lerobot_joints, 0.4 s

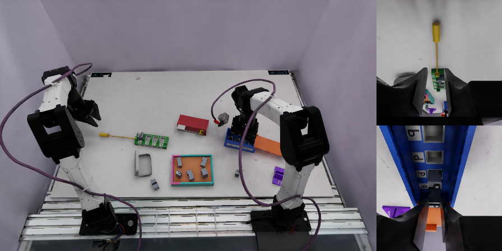R joints 17 108 77 -59 0 -57, 318 -243 58, 0 -1 -100, 96 -28 0, 19. L joints 19 121 109 -78 0 -61, 382 401 116, 1 0 -100, 98 -19 1, 30. Camera -172 7 881, 56 1 -83, -2 -100 -2
{"right_j1.pos": 16.6, "right_j2.pos": 107.5, "right_j3.pos": 76.7, "right_j4.pos": -59.4, "right_j5.pos": 0.4, "right_j6.pos": -56.9, "right_grip.pos": 22, "left_j1.pos": 18.9, "left_j2.pos": 120.8, "left_j3.pos": 109.3, "left_j4.pos": -78.1, "left_j5.pos": 0.0, "left_j6.pos": -60.5, "left_grip.pos": 36}

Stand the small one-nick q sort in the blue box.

{"right_j1.pos": 17.2, "right_j2.pos": 107.9, "right_j3.pos": 74.7, "right_j4.pos": -57.0, "right_j5.pos": 0.5, "right_j6.pos": -56.3, "right_grip.pos": 0, "left_j1.pos": 18.9, "left_j2.pos": 120.8, "left_j3.pos": 109.3, "left_j4.pos": -78.1, "left_j5.pos": 0.0, "left_j6.pos": -60.5, "left_grip.pos": 36}
